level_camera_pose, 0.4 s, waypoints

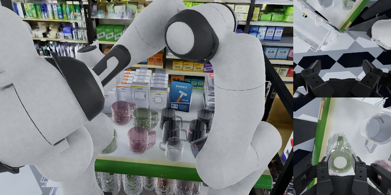R -205 688 800, 0 100 0, -13 0 99, 42. L -427 432 697, 0 100 0, 55 0 -83, 85. Camera 838, 0 58 82, 100 0 0
R449672450500600500487500599042 L393608424500600500555500417085

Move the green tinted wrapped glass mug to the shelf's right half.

R438679448500600500487500599042
